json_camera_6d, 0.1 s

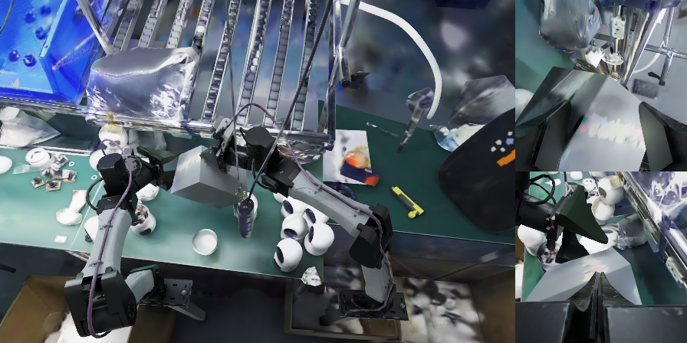R -150 -48 795, -93 -25 26, 35 -79 50, 0. L -250 -27 880, 51 -53 68, 10 -75 -65, 72. Camera 983, 1 -53 -85
{"right": {"position": [-0.150, -0.048, 0.795], "rotation": [-0.079, -0.555, -0.828, 0.351, -0.793, 0.498], "gripper": 0.000}, "left": {"position": [-0.250, -0.027, 0.880], "rotation": [-0.855, -0.403, 0.326, 0.103, -0.749, -0.654], "gripper": 0.072}}

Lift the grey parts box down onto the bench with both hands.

{"right": {"position": [-0.151, -0.028, 0.851], "rotation": [-0.164, -0.579, -0.799, 0.356, -0.790, 0.499], "gripper": 0.000}, "left": {"position": [-0.252, -0.023, 0.888], "rotation": [-0.825, -0.409, 0.390, 0.052, -0.742, -0.668], "gripper": 0.071}}
